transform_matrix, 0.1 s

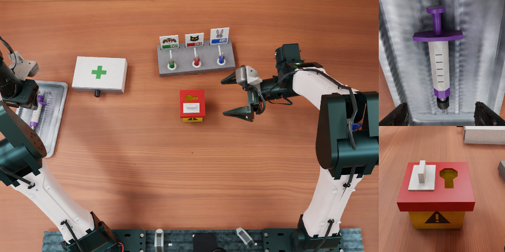R 375 -67 85, -2 94 -35, 100 1 -4, 94. L 360 477 81, -9 4 -100, -14 -99 -3, 50. Camera 22 29 897, 32 1 -95, -1 -100 -1
right matrix: 0.033 0.999 -0.021 0.375 0.352 0.008 0.936 -0.067 0.936 -0.038 -0.351 0.085; gripper: 0.094
left matrix: 0.986 -0.144 -0.089 0.360 -0.141 -0.989 0.045 0.477 -0.094 -0.032 -0.995 0.081; gripper: 0.050

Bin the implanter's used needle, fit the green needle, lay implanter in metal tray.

right matrix: 0.000 1.000 -0.018 0.368 0.348 0.017 0.937 -0.060 0.938 -0.007 -0.348 0.091; gripper: 0.095
left matrix: 0.993 -0.085 -0.083 0.362 -0.085 -0.996 0.003 0.485 -0.083 0.004 -0.997 0.079
